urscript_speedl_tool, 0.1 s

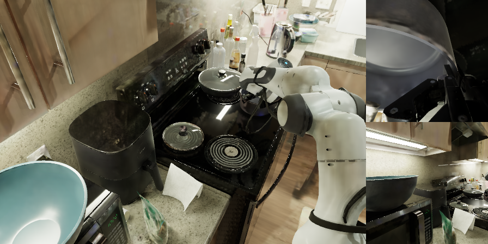R 316 789 1118, -25 85 47, -87 1 -49, 7. Camera 923, 0 64 77, 100 0 0

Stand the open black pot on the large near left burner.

speedl(in_tool([-0.002, -0.006, -0.021, 0.03, 0.02, -0.01]), a=5)
rq_move(255)
